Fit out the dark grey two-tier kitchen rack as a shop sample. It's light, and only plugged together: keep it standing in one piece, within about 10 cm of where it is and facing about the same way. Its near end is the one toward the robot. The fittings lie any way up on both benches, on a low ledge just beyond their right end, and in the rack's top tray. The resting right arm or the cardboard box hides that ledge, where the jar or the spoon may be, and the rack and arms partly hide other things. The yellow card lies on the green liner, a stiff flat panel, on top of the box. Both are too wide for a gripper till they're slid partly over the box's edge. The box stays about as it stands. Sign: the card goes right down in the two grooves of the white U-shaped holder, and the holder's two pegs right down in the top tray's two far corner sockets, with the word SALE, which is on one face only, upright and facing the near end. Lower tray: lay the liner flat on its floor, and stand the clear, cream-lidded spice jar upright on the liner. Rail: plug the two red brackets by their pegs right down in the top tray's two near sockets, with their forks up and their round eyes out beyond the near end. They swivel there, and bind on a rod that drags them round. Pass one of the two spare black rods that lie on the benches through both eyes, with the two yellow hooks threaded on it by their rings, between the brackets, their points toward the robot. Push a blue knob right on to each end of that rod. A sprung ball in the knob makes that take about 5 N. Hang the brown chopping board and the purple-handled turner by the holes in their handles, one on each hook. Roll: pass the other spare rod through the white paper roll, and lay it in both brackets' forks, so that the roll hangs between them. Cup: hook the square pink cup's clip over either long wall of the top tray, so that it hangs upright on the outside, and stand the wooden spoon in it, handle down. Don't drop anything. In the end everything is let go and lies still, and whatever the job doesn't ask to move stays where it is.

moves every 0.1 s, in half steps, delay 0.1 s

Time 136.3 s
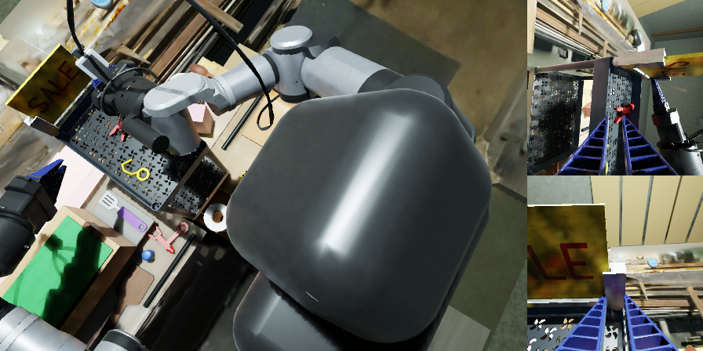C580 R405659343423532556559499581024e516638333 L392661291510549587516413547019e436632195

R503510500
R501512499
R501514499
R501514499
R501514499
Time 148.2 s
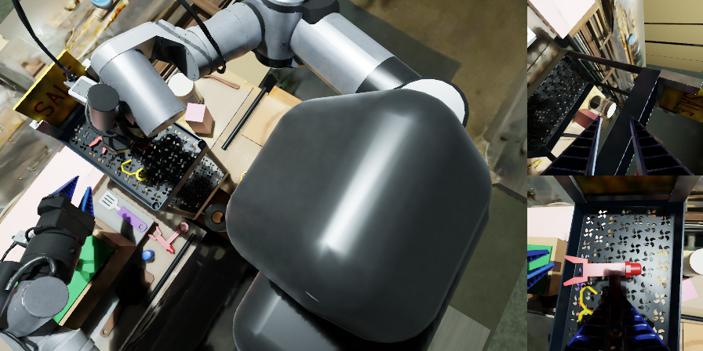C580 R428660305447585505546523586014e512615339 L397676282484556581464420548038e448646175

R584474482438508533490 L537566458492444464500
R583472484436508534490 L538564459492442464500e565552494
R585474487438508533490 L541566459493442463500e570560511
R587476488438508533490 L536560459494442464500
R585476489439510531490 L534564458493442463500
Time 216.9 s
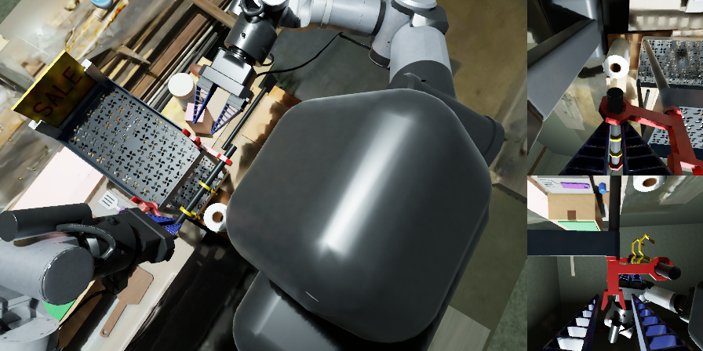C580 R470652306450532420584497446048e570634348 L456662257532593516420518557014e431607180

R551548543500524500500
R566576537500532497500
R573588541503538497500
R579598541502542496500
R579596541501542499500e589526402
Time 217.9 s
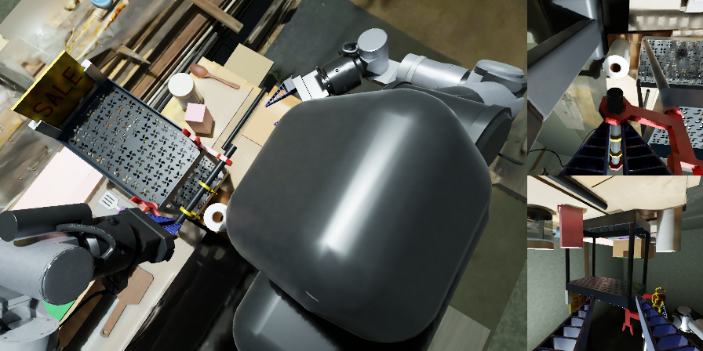C580 R506694329413535465537500407054e607640314 L456662257532593516420518557014e431607180

R580598546500544497500
R576592544501540499500
R572586540501536499500
R557570535500530500500
R547558527500526500500
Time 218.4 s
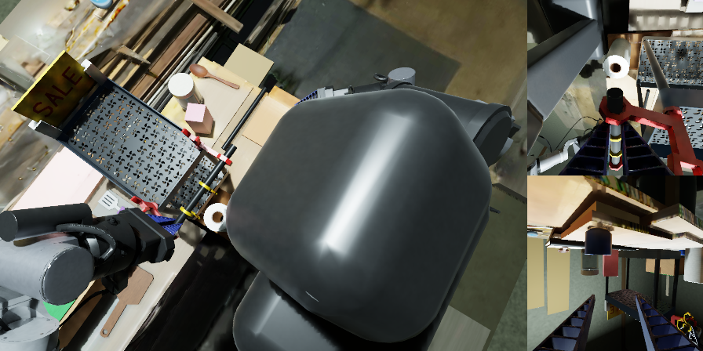C580 R525717339407537497504501400054e606648299 L456662257532593516420518557014e431607180

R532540523500518500500
R522526515499512499500
R507510510500508500500e489512491
R500504503e492508491
hold
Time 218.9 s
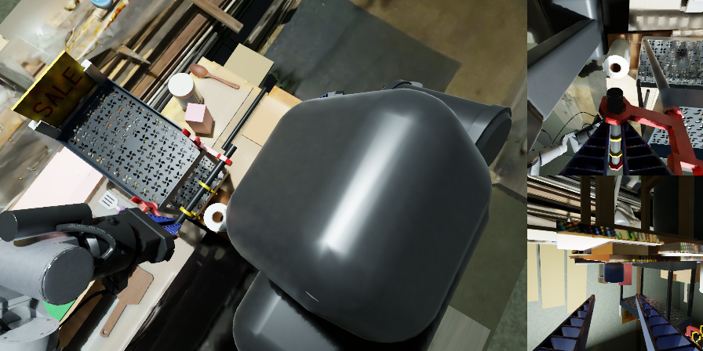C580 R532725342408538508492501400054e602653296 L456662257532593516420518557014e431607180

hold
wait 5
R486510502499500501500
R469520504
R462526500497498503500
R466528499
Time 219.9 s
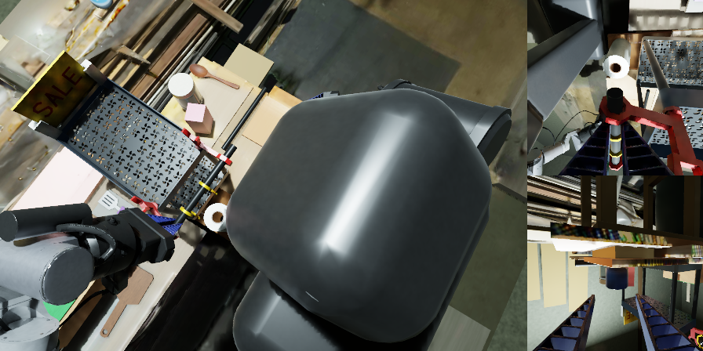C580 R527727344407536508491501400054e599655298 L456662257532593516420518557014e431607180

R473526497
R479524498
R489514497499498499460
R494504497499498499460
R500502497499498499460
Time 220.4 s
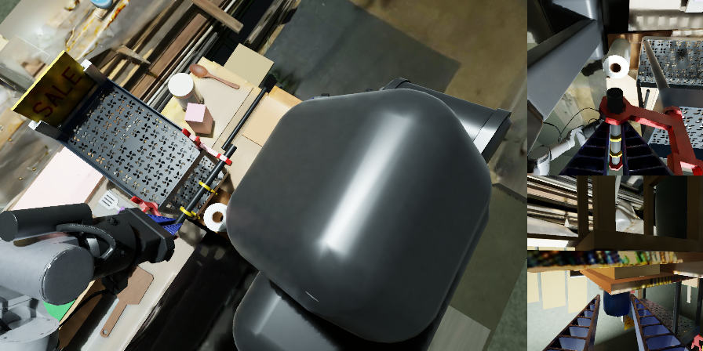C580 R522732344407536507492500400036e593659301 L456662257532593516420518557014e431607180

R503502497500500500469
R502502496500500500469
R500502497499500499469
hold
R502502496
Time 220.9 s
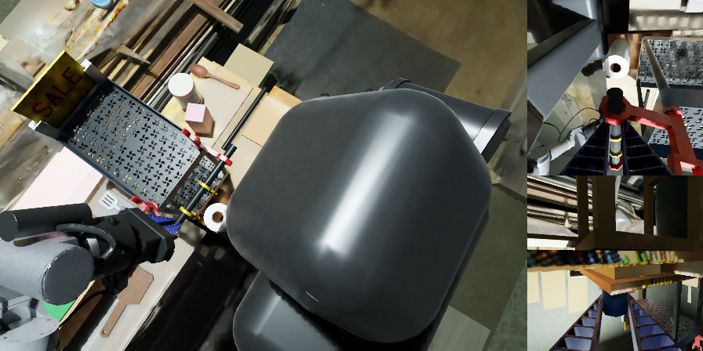C580 R522732344407536508492499400032e593659301 L456662257532593516420518557014e431607180

R502502496
R502502496
hold
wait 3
R507482499
R510462499
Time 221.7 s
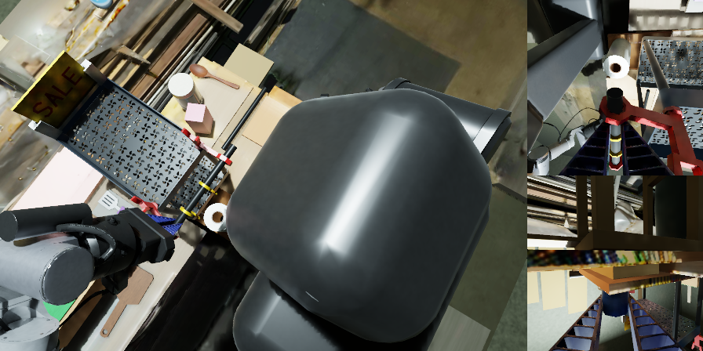C580 R522732344407537507492499400032e594657300 L456662257532593516420518557014e431607180

R504440496503494497490
R498428491503490494490
R474428478505478485490
R455436466505468476490
R438426456508458473490
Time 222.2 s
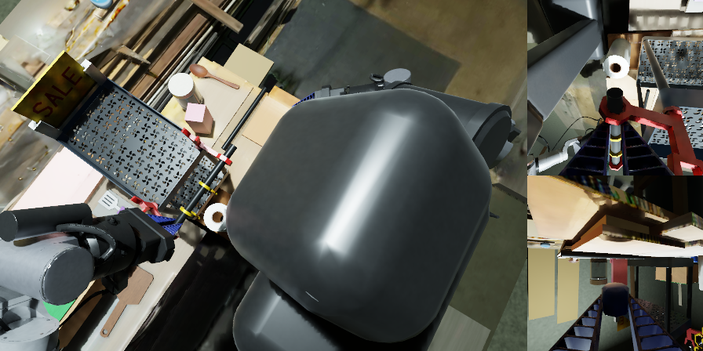C580 R520718341411546498502500400032e606646300 L456662257532593516420518557014e431607180

R433424451510454469490
R430420448508452468490
R431422446507452466490e463394651
R434422446510452466490e426392650
R436420451513452467490
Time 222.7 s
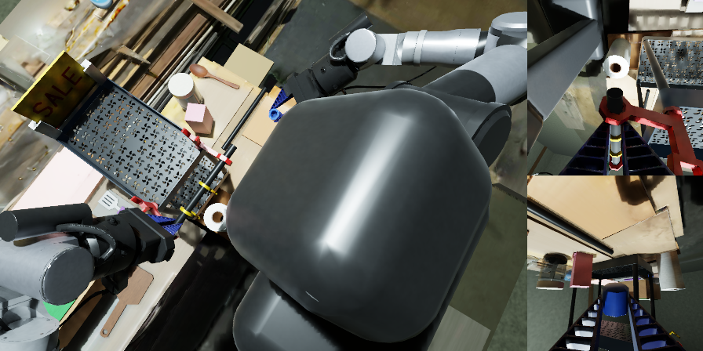C580 R505700330436571471540498408032e606622331 L456662257532593516420518557014e431607180

R444422451516454464490
R450422454520454463490
R458422457526454460490
R461420457530454456490e327548545
R465412459543456455490e284534531
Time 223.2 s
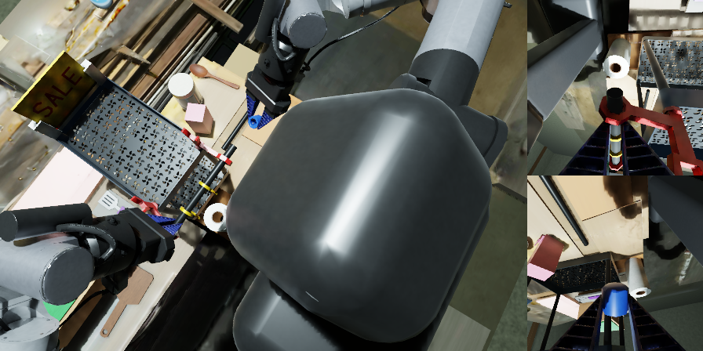C580 R494682318478591465569489428032e575608354 L456662257532593516420518557014e431607180

R469408461553458454490e258494506
R481412471564468463490e274454482
R491418481570480473490e302426456
R498438489561488487490
R505456493551494494490
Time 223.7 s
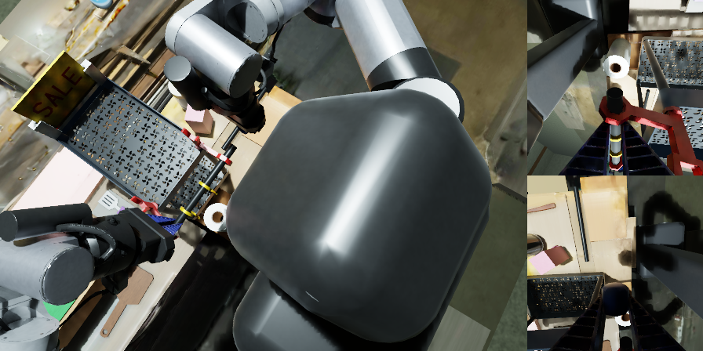C580 R491663310514598510580495440032e528604352 L456662257532593516420518557014e431607180

R499474490538498497490
R491486484526498498490
R490500480511498498490
R485506478e476470474
R491504487e489472485
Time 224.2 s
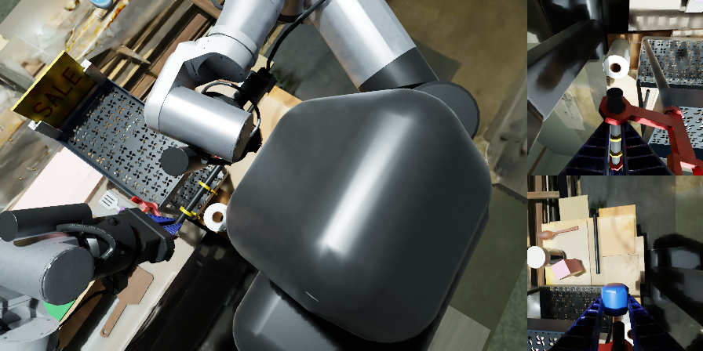C580 R489659306516593534581507442032e512591342 L456662257532593516420518557014e431607180

R496498498
hold
hold
hold
R497500494497500500490
R498502489493500501490
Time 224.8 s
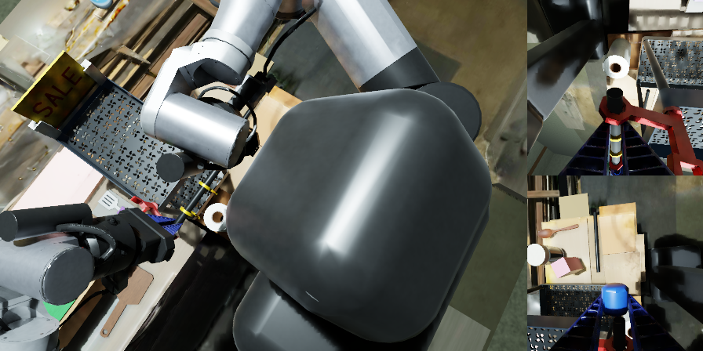C580 R488660305516593534581507442032e511587340 L456662257532593516420518557014e431607180

R496502487491500502490e511474503
R498502489490500501490e515466502
R496500496
R497500497
R496498496e500472489
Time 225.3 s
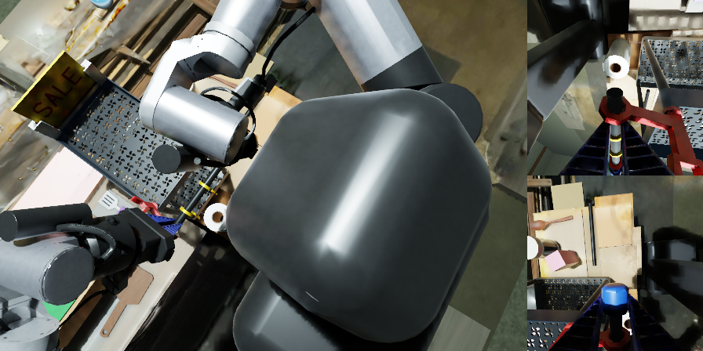C580 R488660302515595528581504441032e512583341 L456662257532593516420518557014e431607180

R496498493e501466486
R493498498
R496500496
R496500493
R493498490e496482487
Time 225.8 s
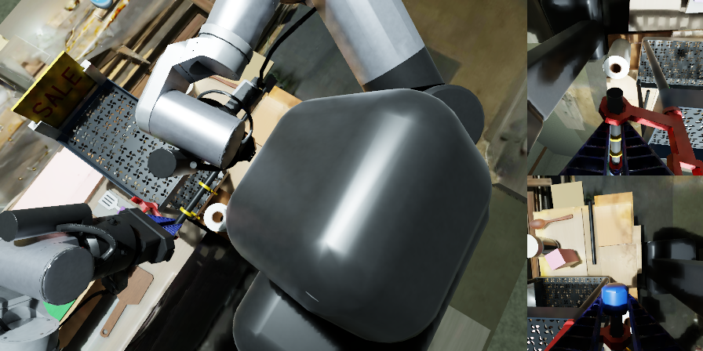C580 R487660301516595528581504441032e512580338 L456662257532593515420518557014e431607180

R492498488e495480486
R489498485
R487500482
R485500481
R500500500500500500490 L504498504
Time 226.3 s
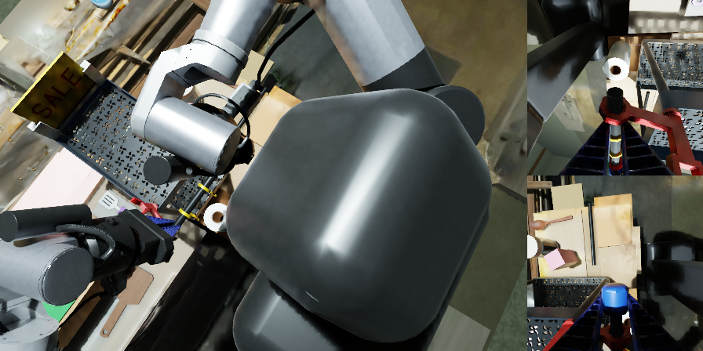C580 R486661300517594530581504441032e510577336 L455662256531594515420518557014e431607180

R500500500 L505498506
L505498506
R497500497 L504498504
R499500499 L504498504
R500500500 L503500503
hold
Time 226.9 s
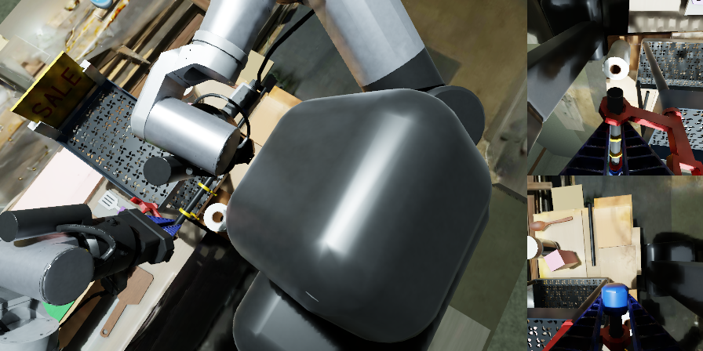C580 R487661301518594530581504441032e511577336 L455662257532594515420518557014e431607180

hold
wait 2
R505500509
R512500519
R511498515
R505500506
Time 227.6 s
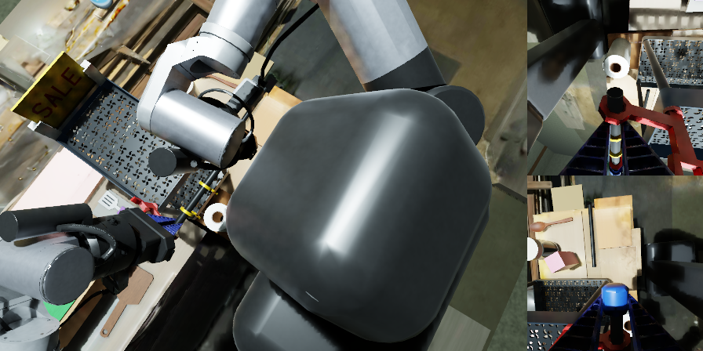C580 R488661303517594529581504441032e513577338 L456662257532593516420518557014e431608180

hold
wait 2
R500496500494502500490
R499494496486502502490
R497494494483504505490
R499494496484504504490
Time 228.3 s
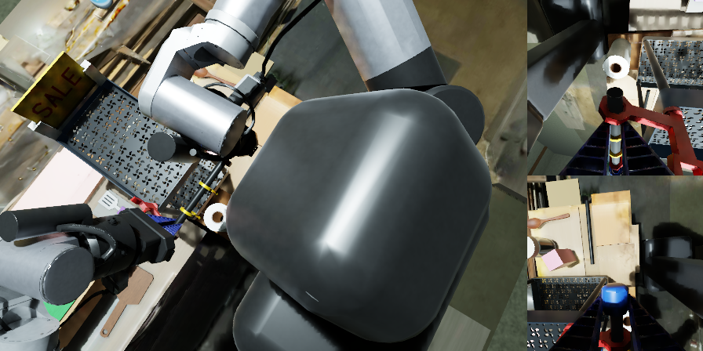C580 R488660303516596523580501440032e516578341 L456662257532593516420518557014e431608180

R499496493490502501490
R496498493
R495500491
R496500490
R496500490
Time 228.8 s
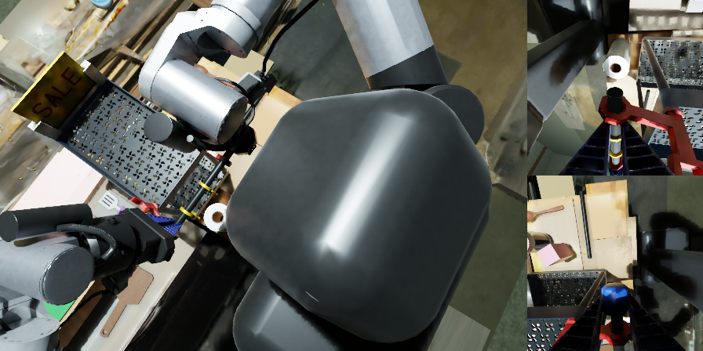C580 R487660301515597517579498439032e518578343 L456662257532593515420518557014e431608180

R493498490
R491498487
R491498484
R489498483 L504498504
R500500500500500500490 L504498504
